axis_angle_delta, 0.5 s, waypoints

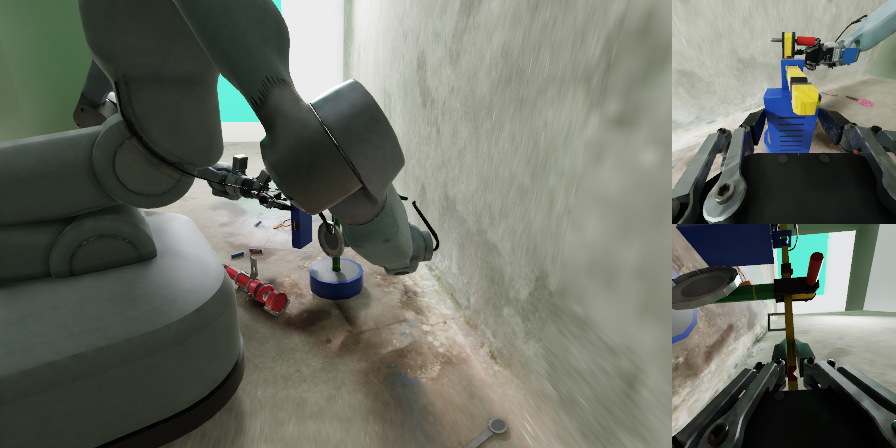R 424 -34 280, 41 91 0, 0 0 100, 12. L 319 146 234, 51 -84 -18, -86 -52 1, 67. Camera -104 -749 558, 49 79 -36, 85 -52 0

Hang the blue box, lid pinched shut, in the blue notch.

right position: 0.0 0.0 0.0; rotation: -0.97 -0.22 -0.12 0.1; gripper: 0.0
left position: 0.9 -1.2 0.0; rotation: -0.70 -0.59 0.41 1.3; gripper: 2.6
